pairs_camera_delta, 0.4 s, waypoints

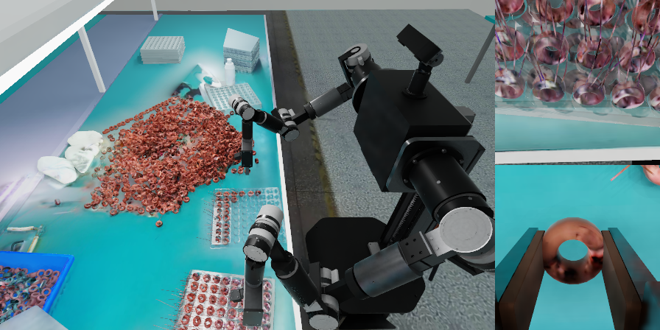R 0 22 1325, 0 75 67, 1 -67 75, 23. L 9 390 817, -3 74 67, 2 -67 74, 74. Camera 965, 0 -75 -67

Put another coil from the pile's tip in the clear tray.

R: position x=-15 y=+71 z=-77 rotation rx=+0.0 ry=-6.9 rz=-6.2 grip=-12 | L: grip=-1
